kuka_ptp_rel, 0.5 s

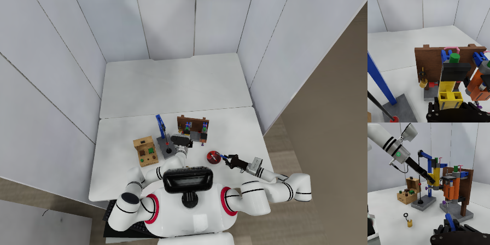R joints 3 68 -159 -59 -157 70 203, 280 -243 167, 58 77 -26, 80 -60 0, 12. L joints -45 -125 132 106 6 -91 -60, 399 -22 205, 71 -19 -68, -26 -96 0, 42. Camera -112 20 1326, 49 -3 -87, -10 -100 -2

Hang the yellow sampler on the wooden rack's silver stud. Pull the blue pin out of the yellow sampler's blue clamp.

R: GRIP(0.0)
L: PTP_REL {A1 -9.51, A2 1.72, A3 -1.20, A4 -7.15, A5 -5.68, A6 0.57, A7 -6.46}
L: GRIP(30.4)
